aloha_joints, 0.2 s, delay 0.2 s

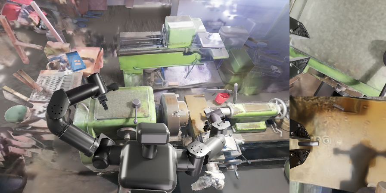R joints -64 -47 92 -41 -57 49 27, 435 -548 -256, 3 -9 -100, 28 -95 9, 19. L joints 21 129 30 -117 77 67 -41, 386 337 117, 0 0 -100, -84 -55 0, 39. Camera -200 23 1154, 56 2 -83, 7 -100 2
[0.367, 2.253, 0.528, -2.038, 1.349, 1.169, -0.708, 0.38, -1.110, -0.824, 1.602, -0.721, -0.989, 0.854, 0.479, 0.19]

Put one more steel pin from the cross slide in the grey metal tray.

[0.367, 2.253, 0.528, -2.038, 1.349, 1.169, -0.708, 0.39, -1.099, -0.793, 1.605, -0.665, -0.978, 0.829, 0.502, 0.00]
